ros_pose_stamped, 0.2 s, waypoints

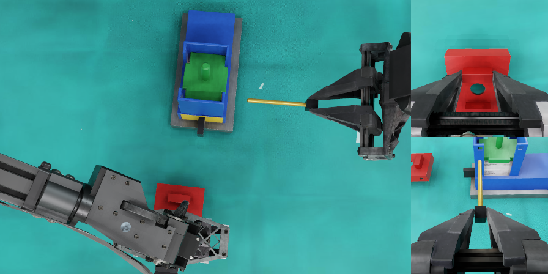R 18 -156 135, 8 88 -47, 100 -9 0, 13. L -164 49 58, 1 4 -100, 10 99 4, 34. Camera -160 -6 800, 19 1 -98, 0 -100 -1
right_pose: {position: {x: 0.0181, y: -0.1565, z: 0.1350}, orientation: {x: -0.633, y: -0.577, z: -0.382, w: 0.348}}
right_gripper: {position: 0.0133}
left_pose: {position: {x: -0.1636, y: 0.0485, z: 0.0579}, orientation: {x: 0.050, y: 0.999, z: 0.018, w: 0.004}}
left_gripper: {position: 0.0337}

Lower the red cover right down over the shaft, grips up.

right_gripper: {position: 0.0000}
left_pose: {position: {x: -0.1170, y: 0.0336, z: 0.1308}, orientation: {x: 0.047, y: 0.999, z: 0.002, w: -0.002}}
left_gripper: {position: 0.0179}
